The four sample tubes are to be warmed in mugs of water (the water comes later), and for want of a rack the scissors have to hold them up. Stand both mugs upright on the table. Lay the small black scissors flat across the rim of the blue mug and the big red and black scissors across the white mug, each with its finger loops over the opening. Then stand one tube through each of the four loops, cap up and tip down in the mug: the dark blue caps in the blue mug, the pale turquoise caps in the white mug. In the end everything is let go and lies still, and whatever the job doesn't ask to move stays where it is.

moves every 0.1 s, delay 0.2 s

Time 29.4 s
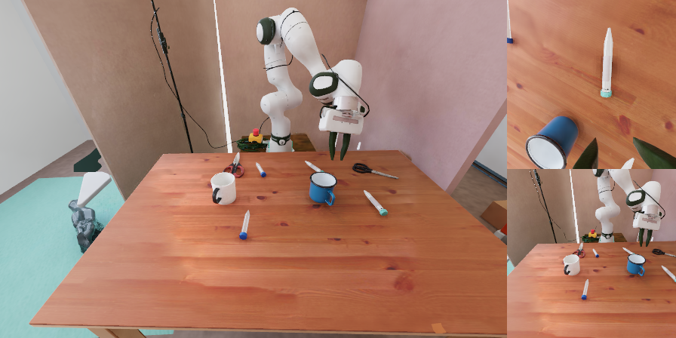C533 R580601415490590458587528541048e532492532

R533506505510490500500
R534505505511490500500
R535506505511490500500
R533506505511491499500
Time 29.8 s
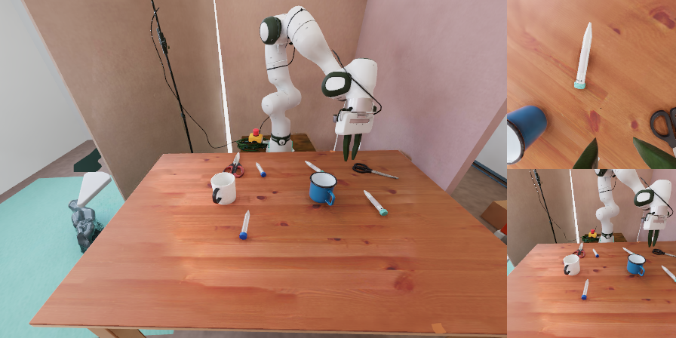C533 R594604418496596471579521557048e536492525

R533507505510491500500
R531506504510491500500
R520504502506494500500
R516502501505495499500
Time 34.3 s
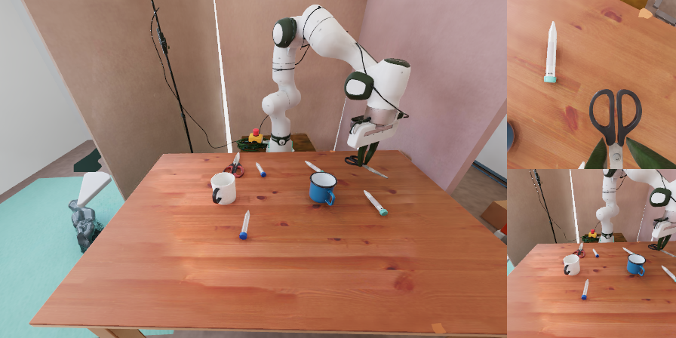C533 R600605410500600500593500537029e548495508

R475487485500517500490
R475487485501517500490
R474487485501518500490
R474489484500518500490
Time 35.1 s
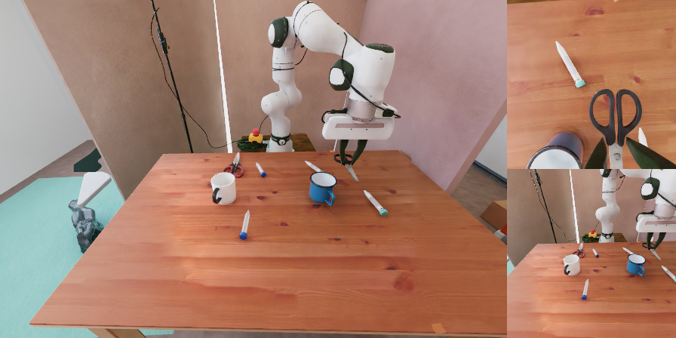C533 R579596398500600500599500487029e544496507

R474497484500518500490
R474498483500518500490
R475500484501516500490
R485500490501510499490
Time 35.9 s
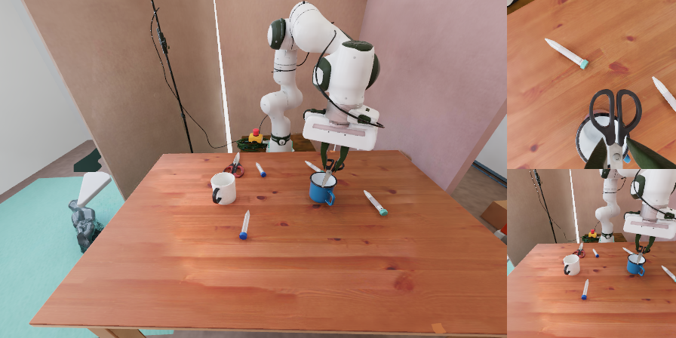C533 R560594386500600500584500445029e544498501

R494500496500505500490
R495500497500504500490
R495501496500504500490
R494501495500504500490
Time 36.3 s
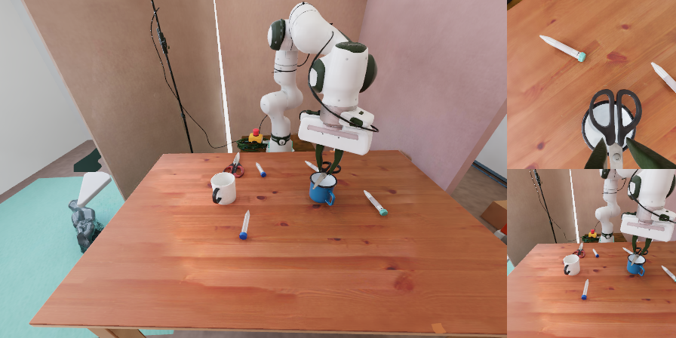C533 R556594384500600500578500438029e544498499

R494501495500504500490
R494500496500504500490
R496500497500503500490
hold
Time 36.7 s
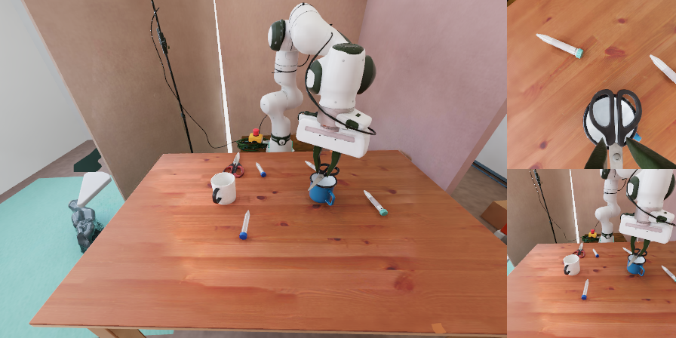C533 R554595382500600500575500433029e544499498

hold
hold
hold
hold
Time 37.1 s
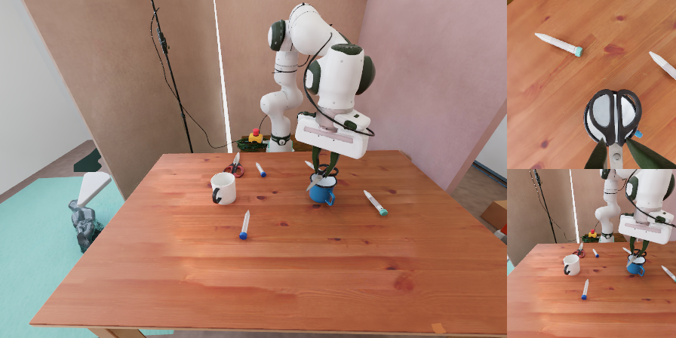C533 R553595381500600500574500432029e544499497

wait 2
R500504500
R499507501
R499509500
R499508499
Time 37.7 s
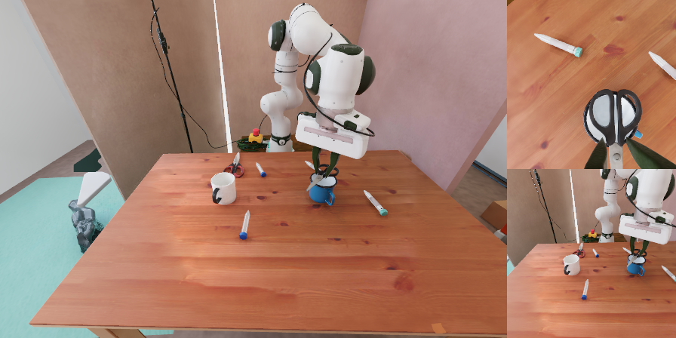C533 R553596381500600501573500432029e544499497

R500507499
R500507500
R500506500
R500504499
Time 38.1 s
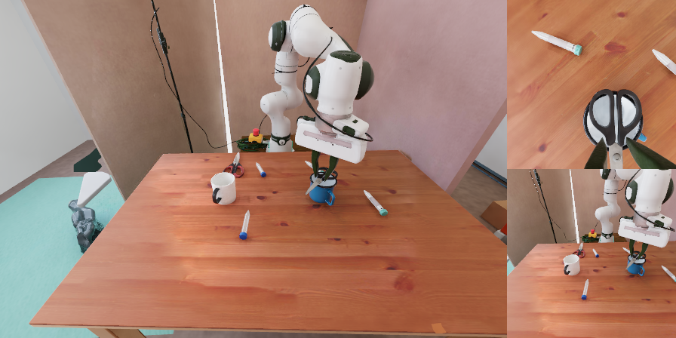C533 R553599382500600501573501432029e545500496

R500502499500499499514
R500501499500499499514
R499500499500499500511
hold
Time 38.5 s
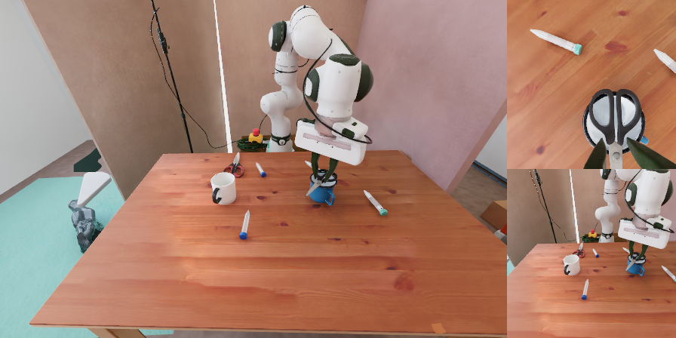C533 R553600382500600501574500432036e545500496

hold
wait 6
R500492500
R500484500
R495479505500505500500
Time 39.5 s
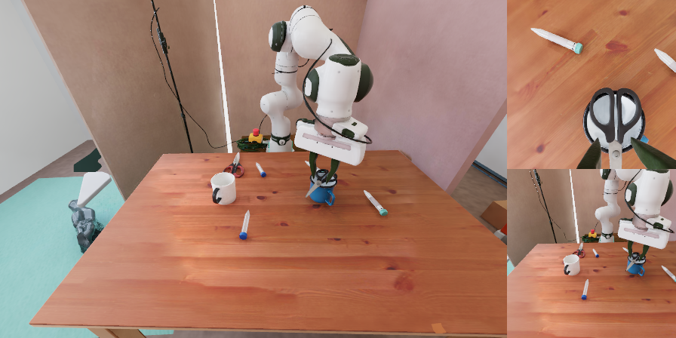C533 R553600381500600501574500433042e544500496

R491482511500509500500
R483492517500513500500
R480499520500517500500
R478502521499518500500
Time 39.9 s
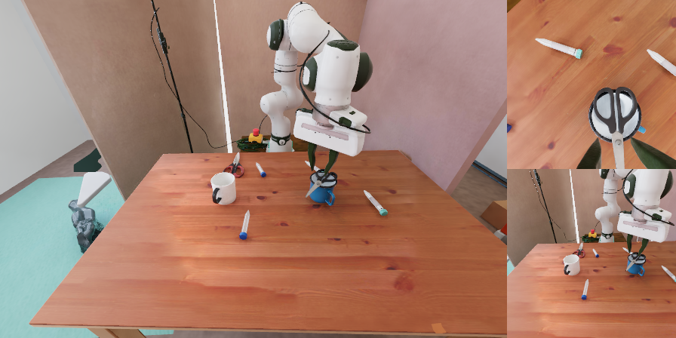C533 R550593384500600501567500426042e542498500

R479501520499518500500
R480501520499518500500
R479501519499518500500
R479502520499518500500
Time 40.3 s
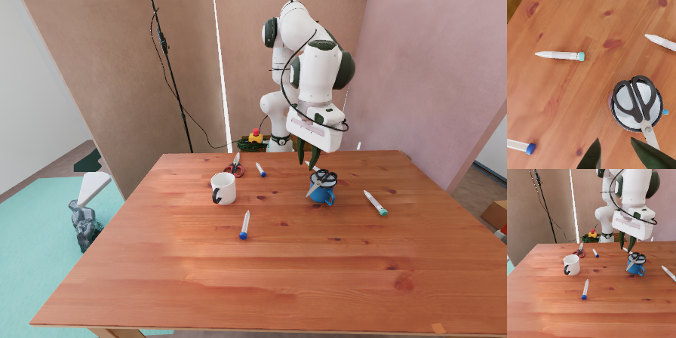C533 R541593392500600501544501410042e538495507

R479503521500518500500
R479503520500518500500
R480504519499518500500
R480504519499518500500
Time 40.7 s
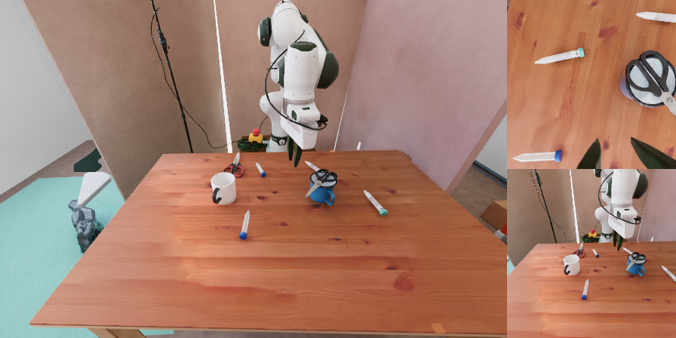C533 R530594401500600501514501401042e533493516

R480504520499518500500
R479504520500518500500
R480505520500518500500
R480506520499518500500
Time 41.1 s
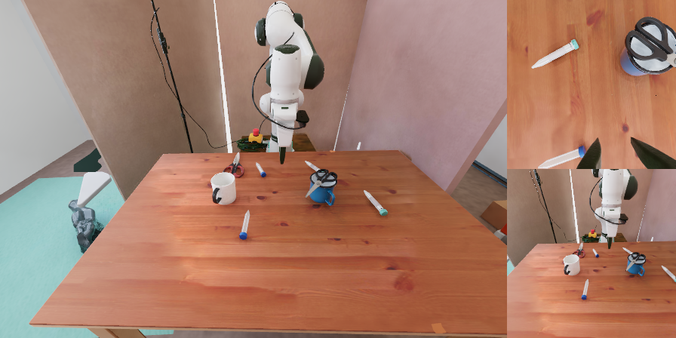C533 R523595408500600500489500401042e530493522

R480505519499517500500
R480505520499517500500
R480505519500518500500
R481507520499518500500
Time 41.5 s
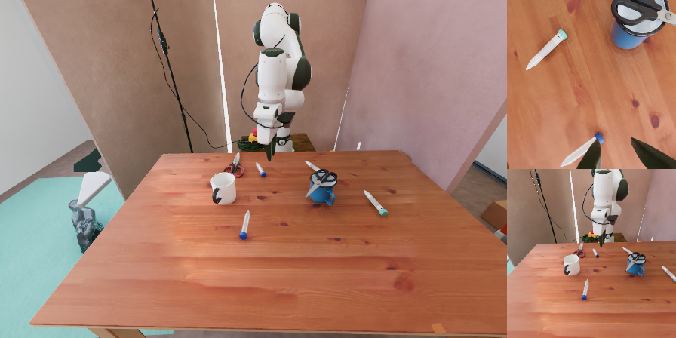C533 R513597416499600500463500407042e528492529

R480507519499518499500
R480506520499518499500
R480506519500518500500
R482507519500518500500
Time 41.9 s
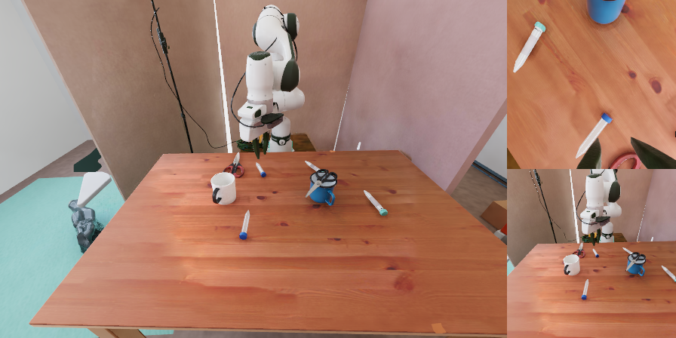C533 R504599424500600500438500421042e527492535

R481508519499518500500
R480507519499518500500
R481507519499518500500
R482508518500518500500
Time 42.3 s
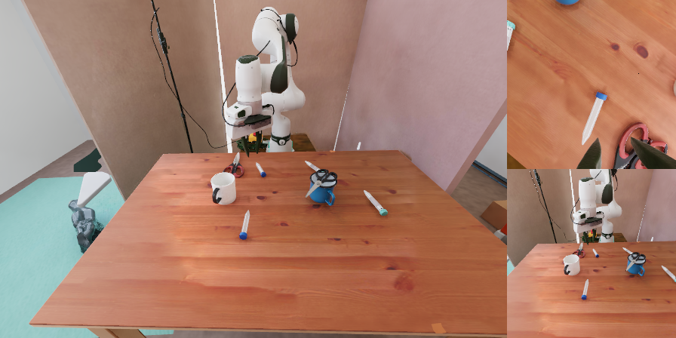C533 R495602432500600500419500442042e528493539

R481509518500517500500
R481509519499517500500
R482508517499517500500
R490505511499510500500
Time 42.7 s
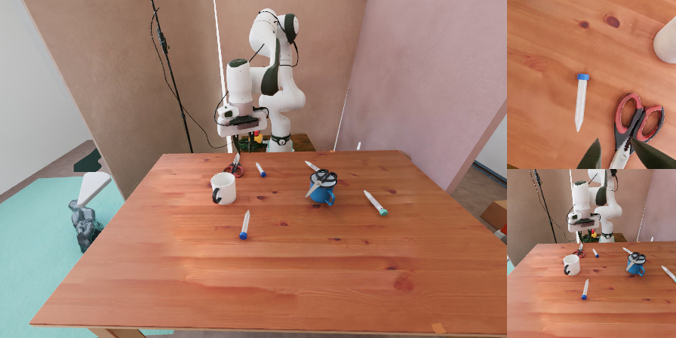C533 R487605440500600501406500466042e529493542

R493504508500508500500
R493505508500509500500
R490505510500508500500
R492504507499507500500
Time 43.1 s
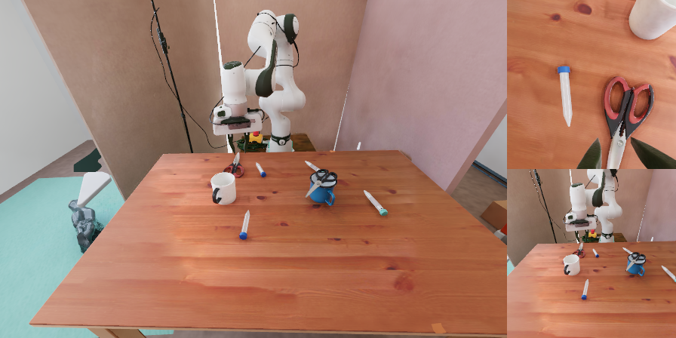C533 R482607445500600501401500483042e529493544

R497503504499505500500
R497504504499504500500
R497503505500504500500
R496503505500504500500
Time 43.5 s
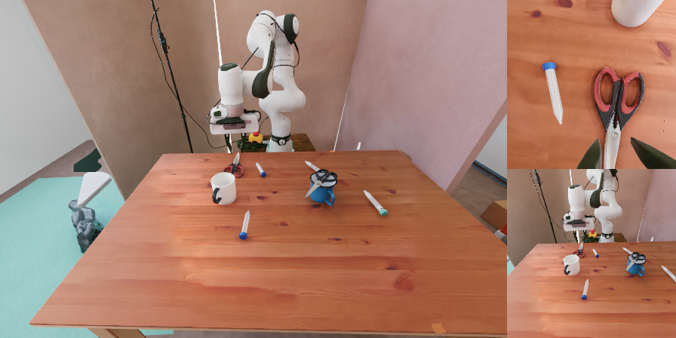C533 R478608447499600501400499493042e530493544

R496503505500504499500
R496503504499504499500
R498502502
R502501500
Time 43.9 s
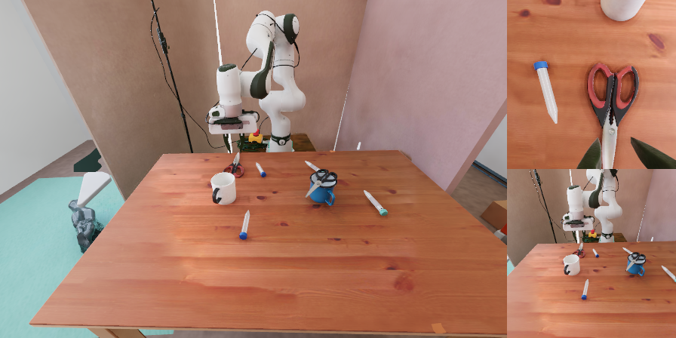C533 R476609449500600501400500499042e530493544

R503501499
R502501499
R502501500
R502501500
R502501500
hold
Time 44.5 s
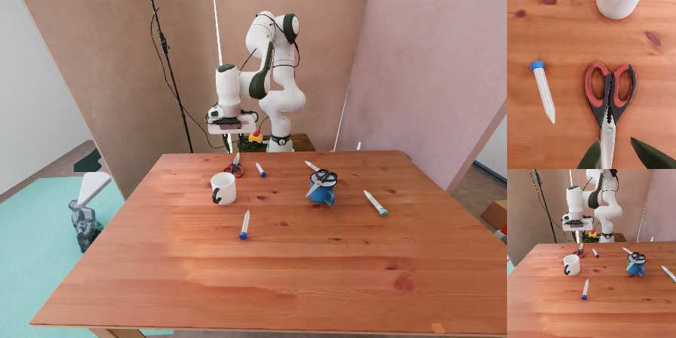C533 R476609450500600500400500500042e530493544

hold
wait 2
R500506500
R499513500
R498524500
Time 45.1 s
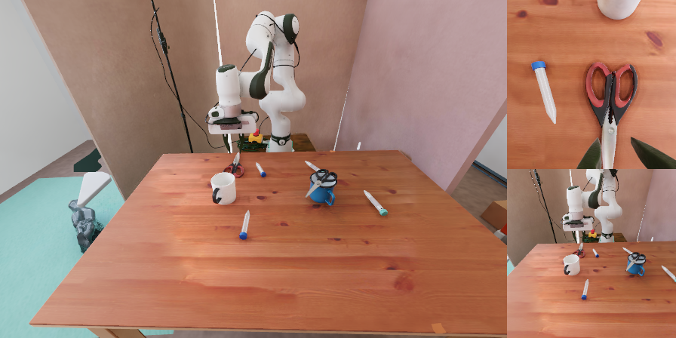C533 R476610450500600500400500500042e530493544

R497529500
R498524499
R499515499
R500506499
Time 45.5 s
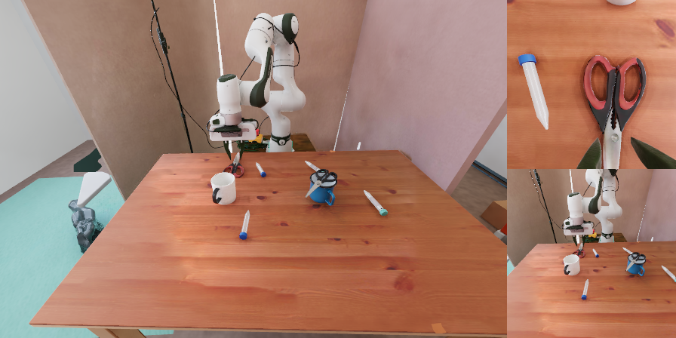C533 R476619450500600500400500500042e529493539

R499505500
R499503500501499500460
R499502500501499500460
R499500499500500500474
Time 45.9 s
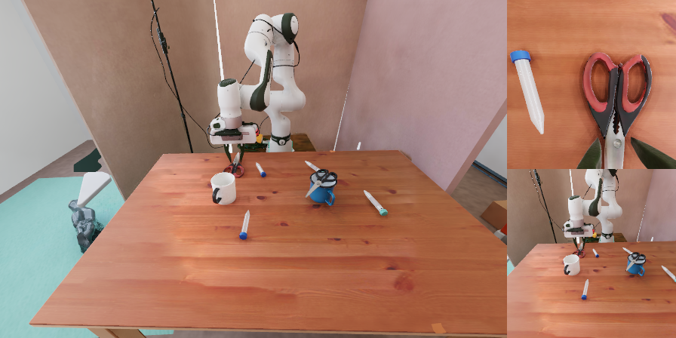C533 R476622450500600500400500500034e528493537

R499500500500500500476
R499500500500500500476
R499500500500500500476
R499492500
R499484500
R500473497
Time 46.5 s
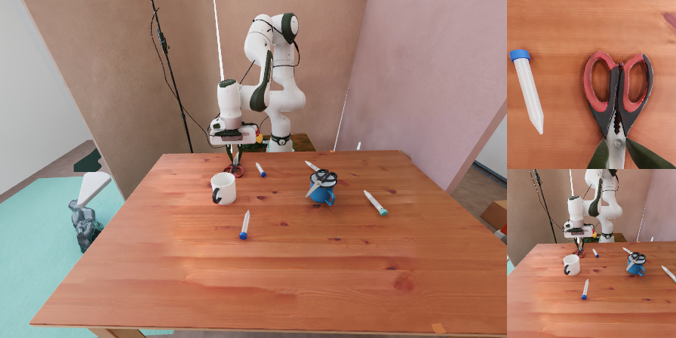C533 R476622450500600500400500500025e528493538

R501468495501500500477
R500467492501500501477
R500468490501500501477
R500469489
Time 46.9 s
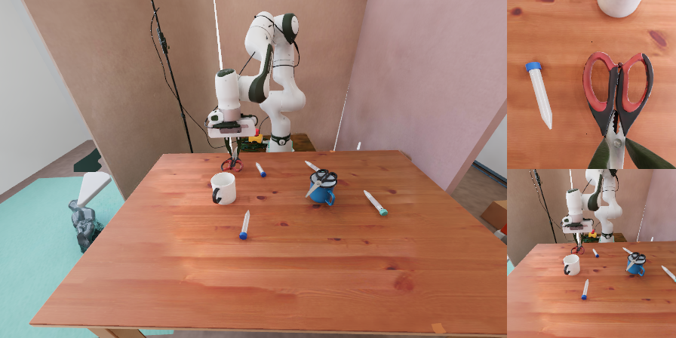C533 R475611448500600500400500500024e529493541

R500469488
R500472486
R500475485
R500482482
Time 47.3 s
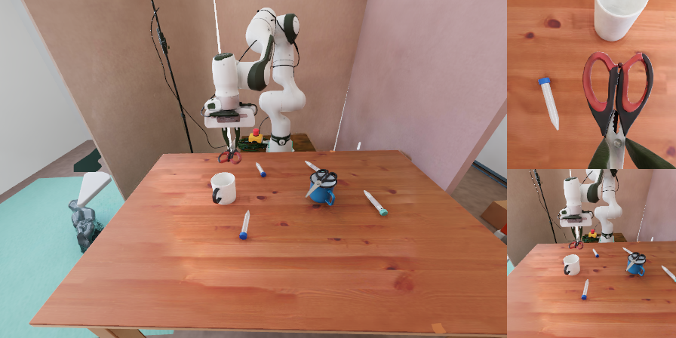C533 R475597442499600500400499499024e530493542

R499485479
R499491476
R498493474
R498499472
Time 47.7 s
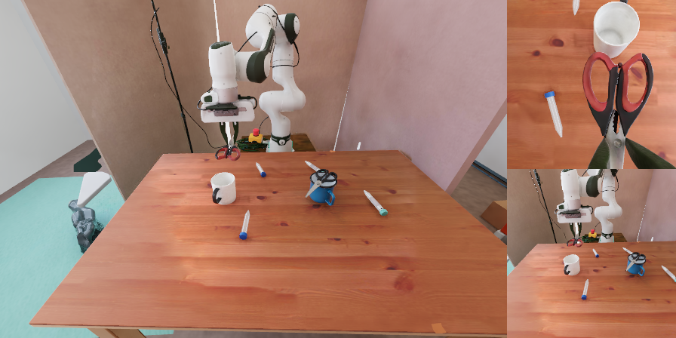C533 R475591435499600500400499499024e529492537

R498503470
R498505468
R497505469
R498502481
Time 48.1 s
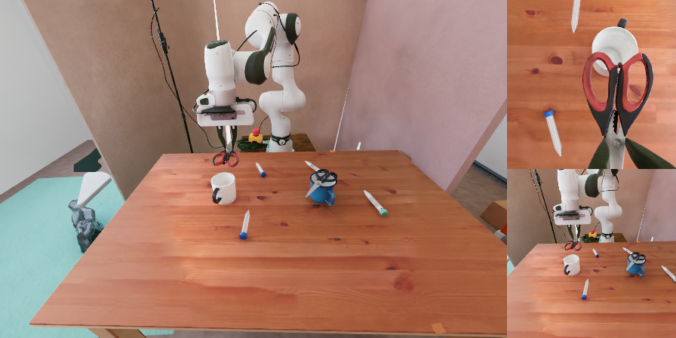C533 R474591423499600501400499500024e528493526

R498502486
R499501486
R499502483
R499503485
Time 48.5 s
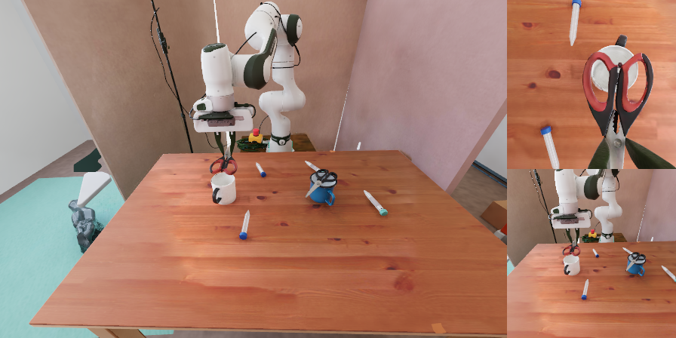C533 R473593414499600501400499500024e528494517

R499501492
R499499494
R499500494
R499501493
